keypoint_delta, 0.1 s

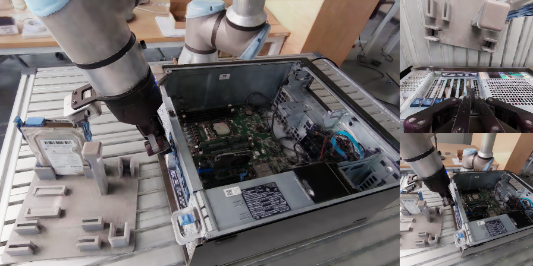R -23 349 292, 32 94 12, -31 -2 95, 0. Camera 492, 9 72 69, 99 -12 0

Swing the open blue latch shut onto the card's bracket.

R503501501500500504502500496
